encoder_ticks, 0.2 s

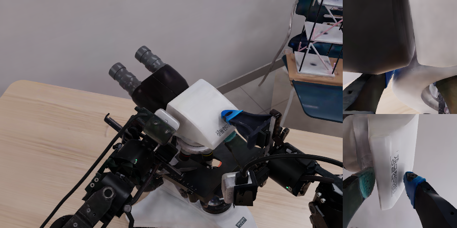R joints 30 35 -31 97 -49 18 25, 378 -8 340, 57 82 -9, 5 8 100, 30. L joints -14 -24 24 103 -1 5 30, 416 103 270, 96 -19 -21, -27 -87 -41, 31. Camera -4 -9 798, 63 15 -76, 23 -97 0
2389,2451,1691,3151,1490,2249,2331,30,1891,1771,2326,3221,2034,2108,2390,31

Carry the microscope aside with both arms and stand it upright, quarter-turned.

2405,2436,1690,3156,1498,2269,2330,0,1879,1776,2318,3222,2029,2111,2375,0
